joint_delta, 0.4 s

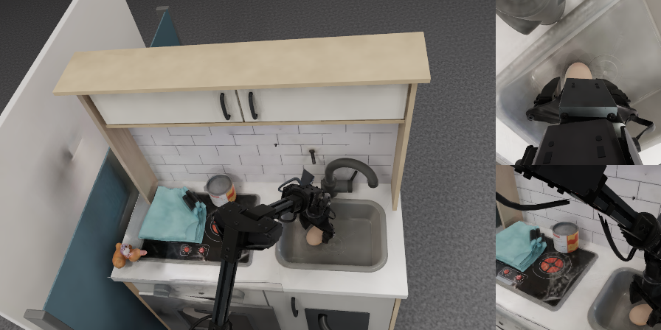R joints -25 33 7 3 48 11, 334 -155 39, 1 -2 -100, -59 -81 1, 48. Camera -189 -227 984, 59 22 -78, 13 -98 -17

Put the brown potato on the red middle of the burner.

R498523503499475499501
